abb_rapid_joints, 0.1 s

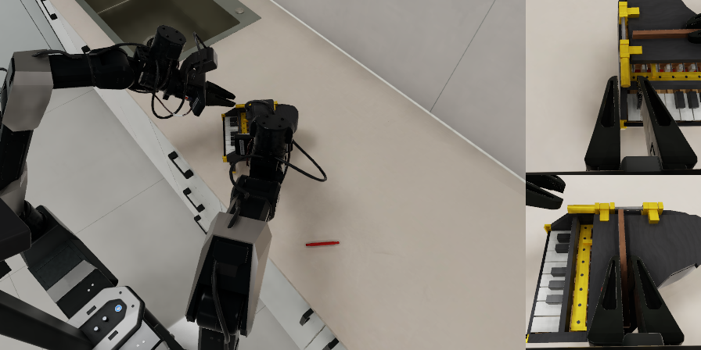R joints 26 119 -87 -8 15 -8, 483 -56 123, 67 64 -38, 69 -72 0, 5. L joints -26 124 -111 16 -15 12, 492 44 135, 61 -61 -51, -72 -70 -1, 17. Camera 96 -385 750, 40 33 -85, 63 -77 -1
T_ROB_R: MoveAbsJ [26.3,119.2,-86.8,-8.1,14.9,-8.1], vmax, fine, tool0;
T_ROB_R: g_MoveTo 4.8;
T_ROB_L: MoveAbsJ [-25.6,124.2,-110.7,16.5,-15.0,12.1], vmax, fine, tool0;
T_ROB_L: g_MoveTo 17.3;

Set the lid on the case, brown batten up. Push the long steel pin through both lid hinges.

T_ROB_R: MoveAbsJ [26.3,119.4,-88.4,-6.0,15.2,-8.4], vmax, fine, tool0;
T_ROB_R: g_MoveTo 0.0;
T_ROB_L: MoveAbsJ [-25.8,124.1,-110.6,16.3,-15.0,13.3], vmax, fine, tool0;
T_ROB_L: g_MoveTo 0.0;
